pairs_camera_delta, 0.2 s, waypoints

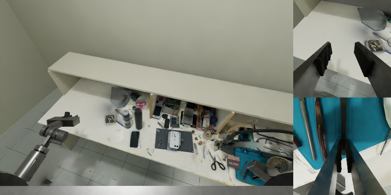R 725 536 940, 6 61 79, 72 52 -46, 7. L -538 142 1029, -2 -11 99, 100 0 2, 37. Base. Camera 1114, 0 -66 -75

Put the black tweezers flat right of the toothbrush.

R: position x=+0 y=+4 z=+5 rotation rx=-0.1 ry=+0.0 rz=+0.0 grip=-6 | L: position x=+0 y=+0 z=+0 grip=-1 | base forward=+0 left=+0 turn_left=+0.0
